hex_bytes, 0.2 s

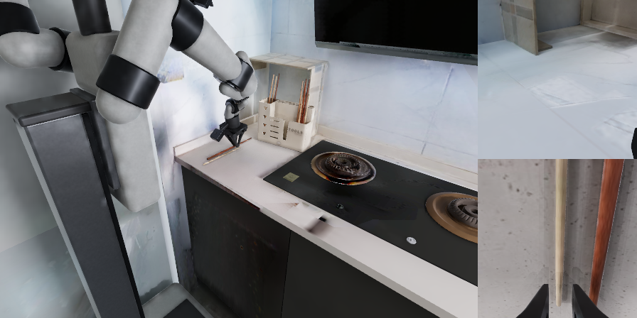R -15 531 1060, 12 99 11, -72 1 69, 13. L -114 55 1042, 54 61 58, -43 79 -43, 89. Camera 557, 0 49 87, 100 1 0

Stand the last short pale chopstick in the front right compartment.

8207F9854800800800DB280080080080080080002B
